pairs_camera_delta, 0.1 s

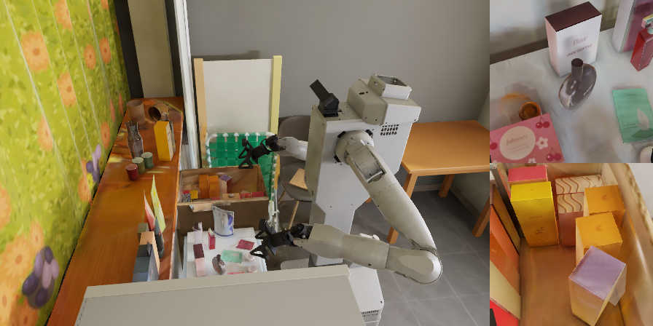R -24 -5 1929, -83 46 33, 1 -57 82, 89. L 43 341 1506, -82 30 48, 27 -54 80, 87. Base. Head 0 41. Camera 1373, 0 -83 -56

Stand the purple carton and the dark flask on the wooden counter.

R: position x=+1 y=+14 z=+8 rotation rx=+0.0 ry=+2.2 rz=+0.8 | L: position x=-14 y=+5 z=+1 rotation rx=-1.5 ry=+2.3 rz=+0.8 grip=-4 | base forward=+0 left=+0 turn_left=-0.1
